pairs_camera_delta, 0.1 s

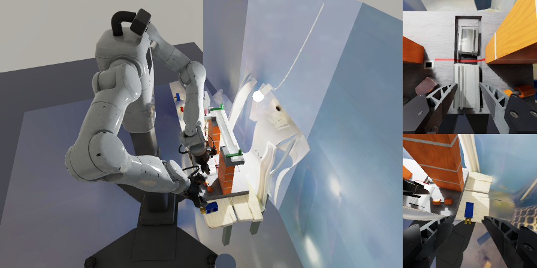R 3 270 1065, 51 47 72, 38 63 -68, 60. L 27 181 1278, 26 67 70, 18 67 -72, 46. Camera 1058, 0 -73 -69

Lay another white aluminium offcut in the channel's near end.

R: position x=+0 y=+0 z=+0 rotation rx=+0.0 ry=+0.0 rz=-0.1 grip=+1 | L: position x=-1 y=+3 z=+3 rotation rx=+0.0 ry=+0.2 rz=-0.1 grip=-3
